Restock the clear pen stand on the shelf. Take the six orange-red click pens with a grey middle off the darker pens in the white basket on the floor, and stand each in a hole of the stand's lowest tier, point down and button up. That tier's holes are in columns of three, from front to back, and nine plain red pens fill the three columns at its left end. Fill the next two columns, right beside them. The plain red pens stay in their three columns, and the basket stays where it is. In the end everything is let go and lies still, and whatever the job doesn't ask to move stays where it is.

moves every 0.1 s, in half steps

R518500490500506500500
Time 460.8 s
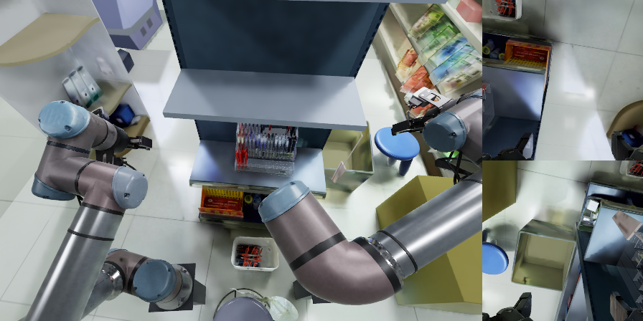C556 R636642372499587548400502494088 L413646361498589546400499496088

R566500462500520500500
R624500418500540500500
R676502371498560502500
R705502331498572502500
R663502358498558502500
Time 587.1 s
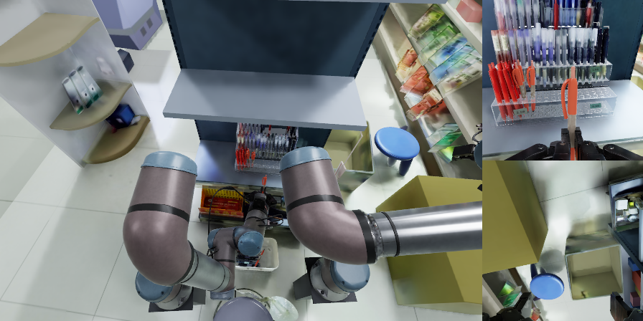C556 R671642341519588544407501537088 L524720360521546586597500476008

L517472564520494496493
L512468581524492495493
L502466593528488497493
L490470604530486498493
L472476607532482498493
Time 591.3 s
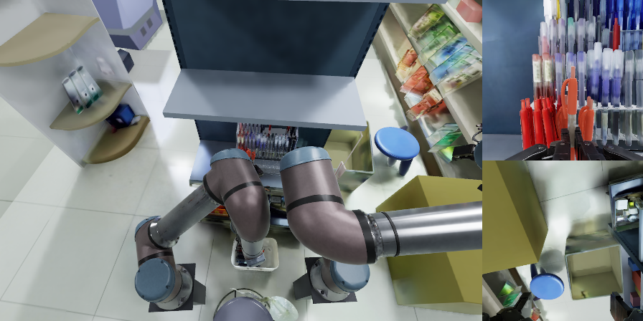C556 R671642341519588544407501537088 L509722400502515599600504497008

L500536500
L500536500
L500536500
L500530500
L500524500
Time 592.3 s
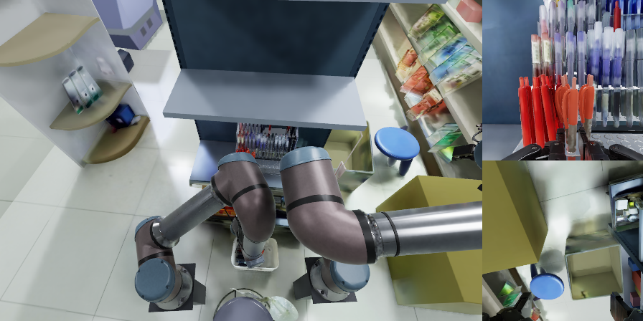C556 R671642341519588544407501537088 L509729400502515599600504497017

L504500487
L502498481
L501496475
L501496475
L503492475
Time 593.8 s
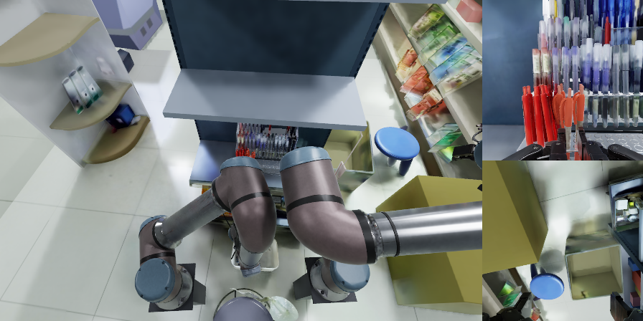C556 R671642341519588544407501537088 L510724392502515599600504497016

L501492496
L502494498
L502496498
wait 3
L504496497
L516490491496504499500
L531484482494508499500
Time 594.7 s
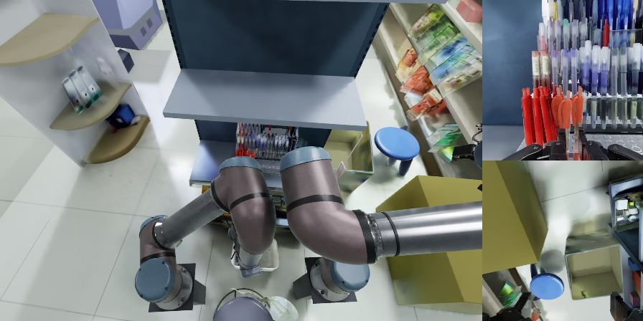C556 R671642341519588544407501537088 L511723391503515599600504497016

L549478468489512498500
L564474453485516499500
L573472437479520498500
L574474422475520499500
L570478411473522499500
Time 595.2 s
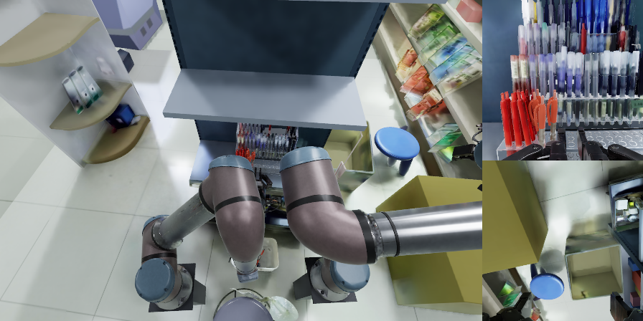C556 R671642341519588544407501537088 L520719384511523597599502488016

L556486401471520500500
L541494396470518502500
L524502395470516502500
L506510399470514504500
L494516407472510503500
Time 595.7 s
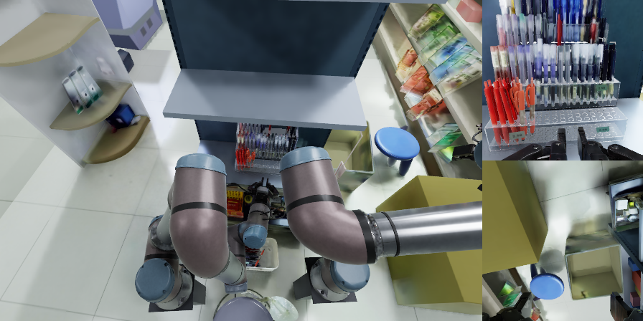C556 R671642341519588544407501537088 L526718370519536591598501479016

L484518420476508505500
L479518435480504504500
L480516453486502503500
L486512468492502502500
L492508481
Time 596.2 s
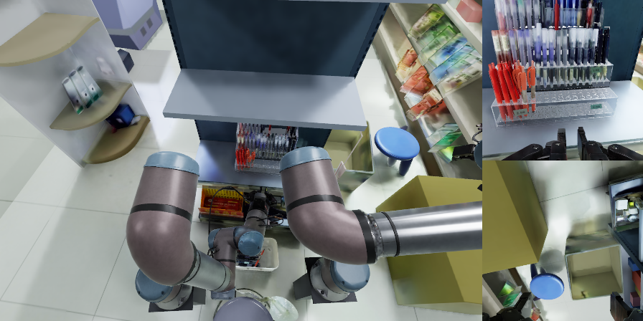C556 R671642341519588544407501537088 L524720360521546586597500476016

L496504491
L499502494
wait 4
L500502500498500502500
L502508500499502506500
L506516499499506515500
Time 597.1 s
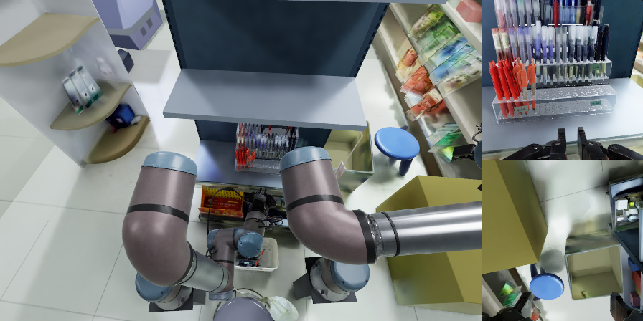C556 R671642341519588544407501537088 L524721359521547586597501476016

L512526498498512523500
L515540495496518531500
L519552492496522542500
L522564489495528548500
L524574489495534556500
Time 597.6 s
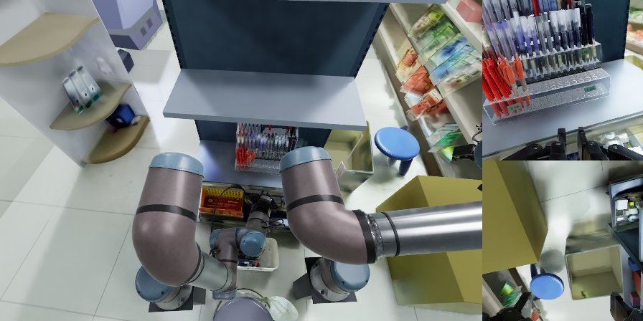C556 R671642341519588544407501537088 L526727358521552583593517466016

L526584487494538562500
L527592484493544567500
L529600482491548569500
L529606480492552571500
L526612478490556573500
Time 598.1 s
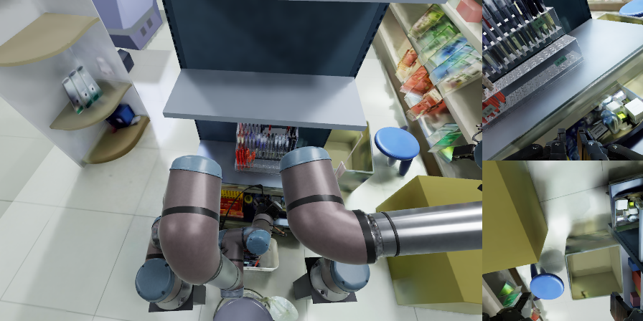C556 R671642341519588544407501537088 L530739355519561577575541448016

L526614477490560573500
L524618475488562572500
L521618473487564570500
L519618472487566568500
L515616473488566564500
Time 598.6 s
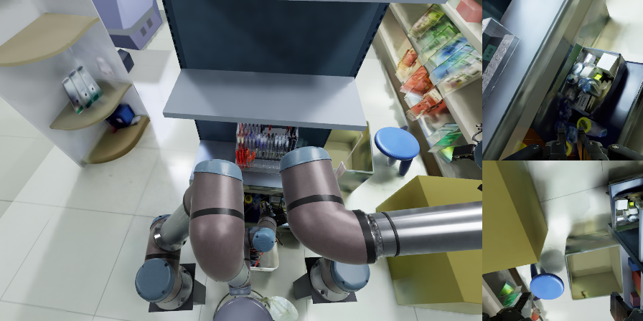C556 R671642341519588544407501537088 L534758351517573566531560426016

L513612473488566562500
L511608473489564555500
L507600474488560551500
L505594475489556545500
L504584477490552541500
